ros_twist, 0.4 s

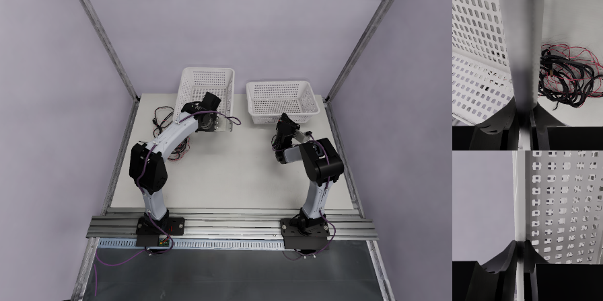R 501 -256 144, 89 -45 -9, -12 -3 -99, 8. L 412 149 189, 49 -2 -87, -87 3 -49, 8. Camera -174 28 972, 50 0 -87, 1 -100 0

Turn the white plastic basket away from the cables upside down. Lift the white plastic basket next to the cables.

right_twist: {linear: {x: -0.046, y: 0.002, z: 0.111}, angular: {x: -0.57, y: 0.29, z: 0.02}}
right_gripper: {position: 0.000}
left_twist: {linear: {x: -0.044, y: 0.122, z: 0.116}, angular: {x: -0.02, y: -0.17, z: 0.06}}
left_gripper: {position: 0.000}
